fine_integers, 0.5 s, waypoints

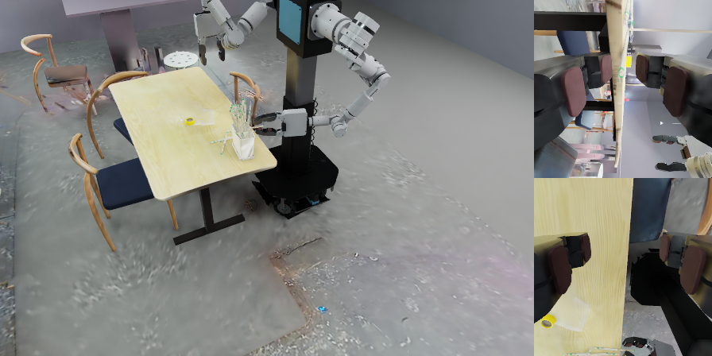R 353 -433 169, -1 0 -100, -100 -2 1, 101. L 320 75 5, 93 -35 -3, 3 -1 100, 44. Camera 1020 1642 1186, -33 -66 -67, -90 44 0
35294,-43284,16891,22405,-21971,-151,10100,31997,7549,456,13864,9548,9301,4375

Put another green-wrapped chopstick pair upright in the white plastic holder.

35282,-43284,16879,22407,-21965,-151,10100,31643,8542,530,13914,9527,9383,9835
